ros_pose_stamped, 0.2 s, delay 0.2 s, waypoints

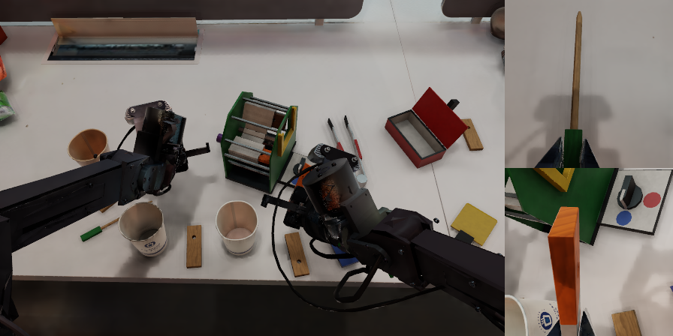R 352 -27 109, 61 37 -70, -3 -87 -48, 8. L 483 216 67, 69 18 -70, 26 -97 1, 11. Camera 8 8 711, 57 5 -82, 4 -100 -4
right_pose: {position: {x: 0.3518, y: -0.0270, z: 0.1090}, orientation: {x: -0.918, y: 0.095, z: -0.307, w: 0.231}}
right_gripper: {position: 0.0077}
left_pose: {position: {x: 0.4829, y: 0.2156, z: 0.0670}, orientation: {x: -0.915, y: -0.122, z: -0.382, w: 0.046}}
left_gripper: {position: 0.0106}

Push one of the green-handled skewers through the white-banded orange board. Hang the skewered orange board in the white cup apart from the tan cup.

right_pose: {position: {x: 0.3614, y: -0.0166, z: 0.1210}, orientation: {x: -0.897, y: 0.023, z: -0.363, w: 0.251}}
right_gripper: {position: 0.0000}
left_pose: {position: {x: 0.4529, y: 0.2146, z: 0.1120}, orientation: {x: -0.919, y: -0.103, z: -0.380, w: 0.038}}
left_gripper: {position: 0.0000}
